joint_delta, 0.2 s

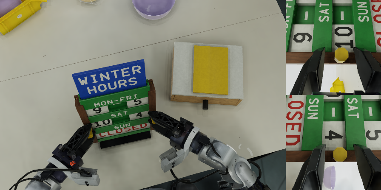R joints 0 -35 4 -40 -40 -13 30, 265 -62 155, 70 70 -14, 21 -1 98, 37. L joints -2 36 8 -29 30 -29 -36, 272 87 155, 64 -75 -14, -19 2 -98, 38. Camera 77 9 939, 30 -8 -95, -24 -97 0

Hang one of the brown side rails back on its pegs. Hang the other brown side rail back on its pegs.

R515492488495510492495501 L514505510495490497500501
